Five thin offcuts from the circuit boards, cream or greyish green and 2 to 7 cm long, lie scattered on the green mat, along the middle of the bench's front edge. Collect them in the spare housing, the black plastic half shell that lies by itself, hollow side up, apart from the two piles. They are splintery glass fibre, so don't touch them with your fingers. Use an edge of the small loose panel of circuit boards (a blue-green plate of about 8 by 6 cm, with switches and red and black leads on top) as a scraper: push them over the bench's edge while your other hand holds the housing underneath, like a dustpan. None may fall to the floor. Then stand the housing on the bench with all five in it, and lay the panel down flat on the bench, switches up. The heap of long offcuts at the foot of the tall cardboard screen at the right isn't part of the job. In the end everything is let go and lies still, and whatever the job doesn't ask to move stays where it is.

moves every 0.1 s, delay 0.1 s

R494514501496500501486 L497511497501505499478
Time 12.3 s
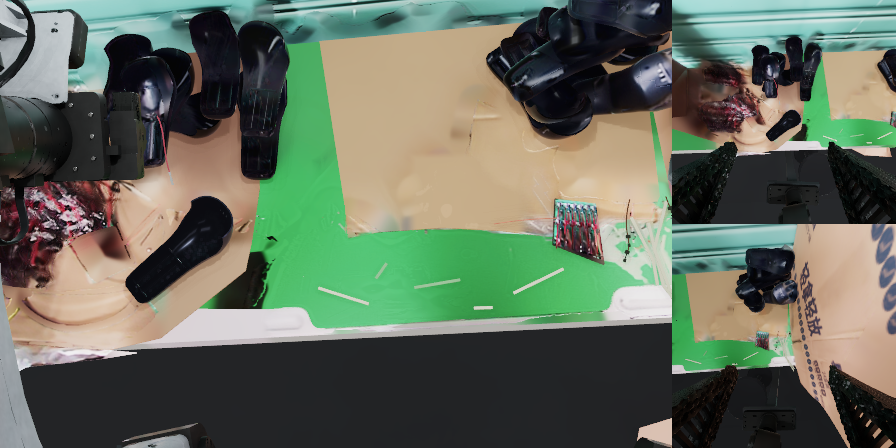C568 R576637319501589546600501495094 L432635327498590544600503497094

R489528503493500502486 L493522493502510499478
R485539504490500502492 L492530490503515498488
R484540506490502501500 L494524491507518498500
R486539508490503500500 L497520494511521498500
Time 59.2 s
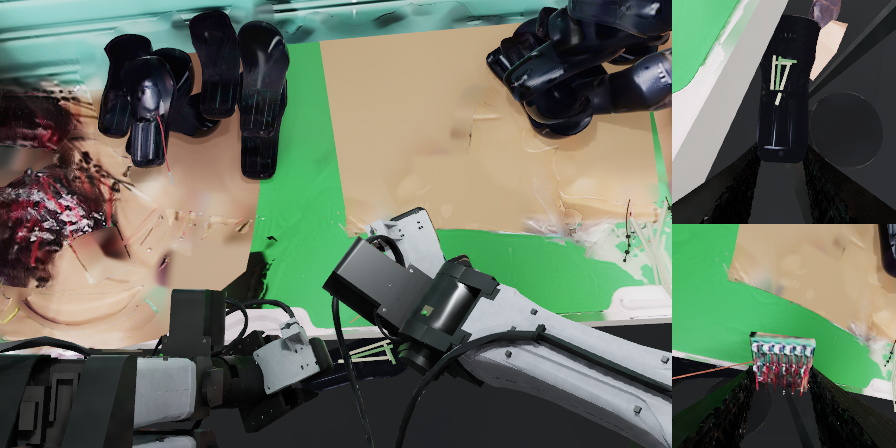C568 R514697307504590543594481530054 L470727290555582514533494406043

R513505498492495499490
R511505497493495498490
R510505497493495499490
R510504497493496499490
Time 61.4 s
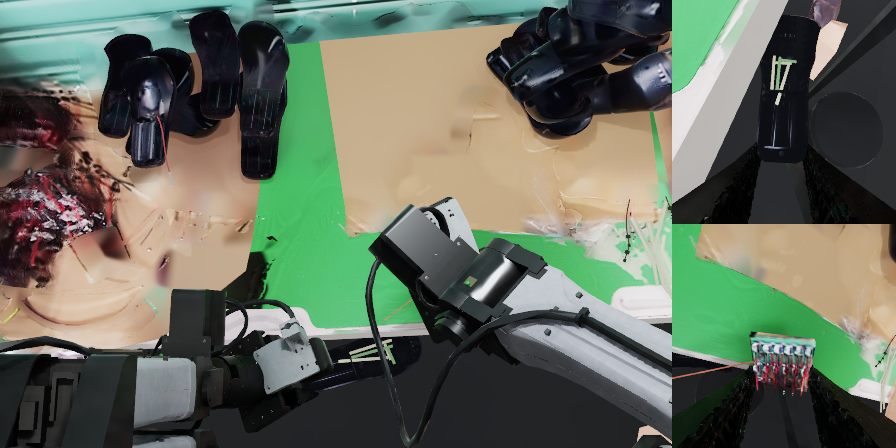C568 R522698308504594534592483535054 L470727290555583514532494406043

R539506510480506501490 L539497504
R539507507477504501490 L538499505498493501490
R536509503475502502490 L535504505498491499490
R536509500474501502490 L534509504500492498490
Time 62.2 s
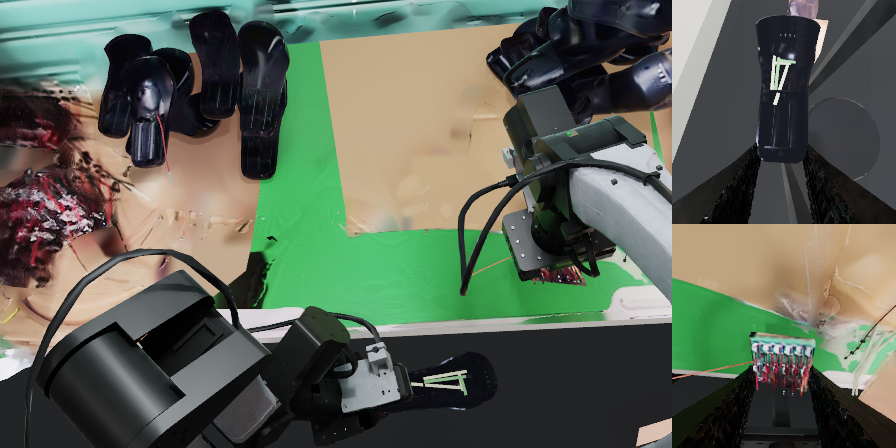C568 R548704315505600494597496522054 L494730283557582507515498401043

R503518491490496503490 L514471497505501498490
R499515494493497503490 L503462502502497499490
R498512496495498502490 L491469502499495503490
R498510497496499502490 L481478496494495509490
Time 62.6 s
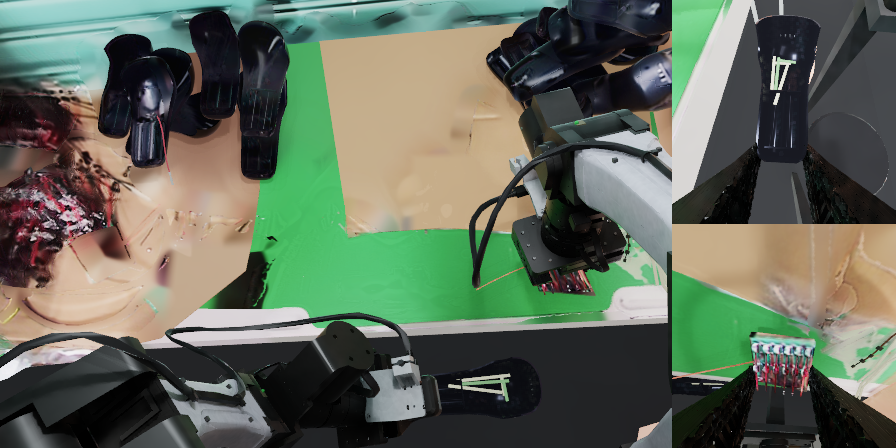C568 R549708313504599487597500525054 L504714285569571513510508401043

R498507498497499502490 L475484491491495513490
R498505499 L476485491491495512490
R498505499 L478479493492495510490
R498505499 L478478493492495510490
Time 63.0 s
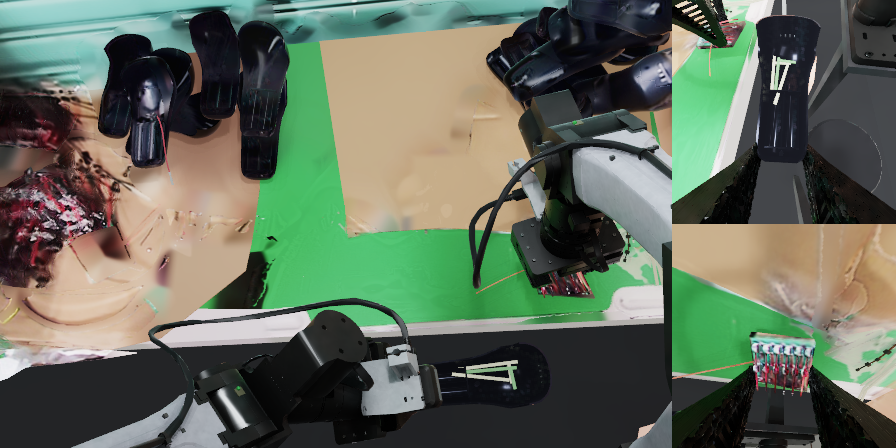C568 R549708313504599485596500526054 L503705284568572513511508401043

R499505499 L479479493493496509490
R499504499 L477482505493491506490
R499502500 L473487517493486505490
L476495514493488505490
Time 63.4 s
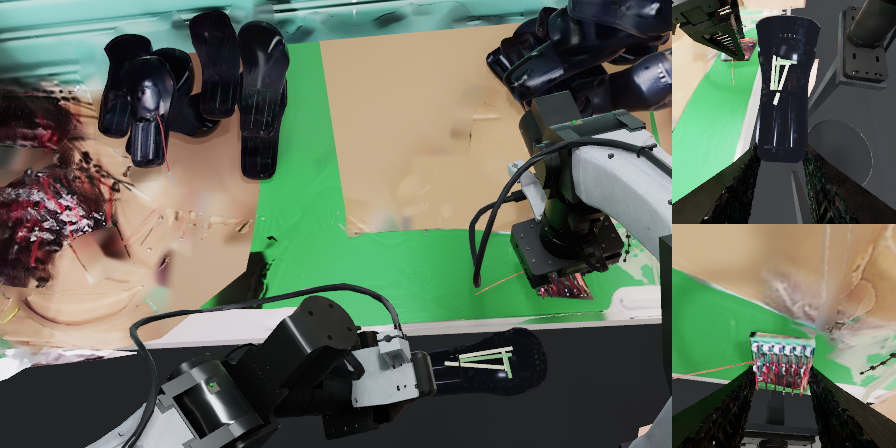C568 R549709313502599484596502526054 L498696288565574518520506402043

L480498518495489502490
L482501523497489500490
L481503528498487499490
L483506531499488498490
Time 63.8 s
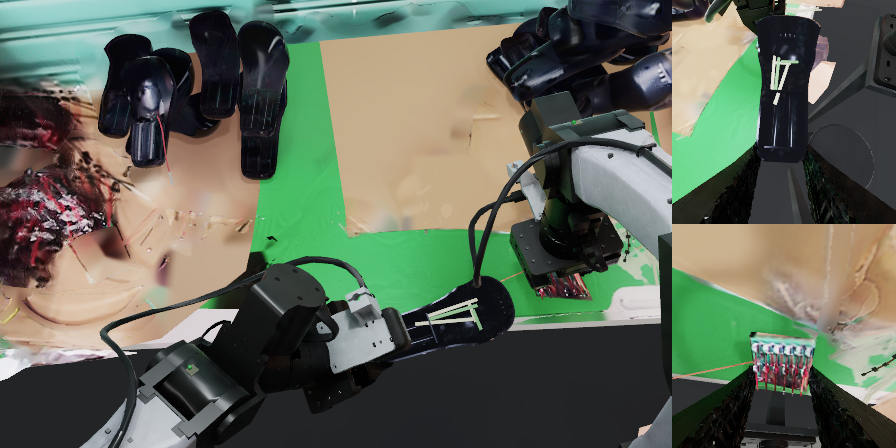C568 R549709313502599484596502526054 L491696297561575527536503407043

L485509532501490497490
L485511533502491496490
L490509521502495497490
L494512514502498497490
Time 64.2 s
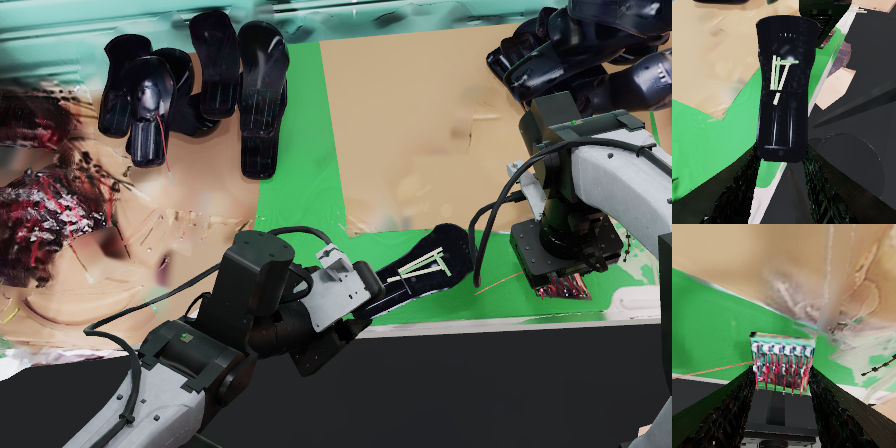C568 R549709313502599484596502526054 L486700308558574534549502413043

L497513510502499497490
L495518509
L495516507501499498490
L497511506
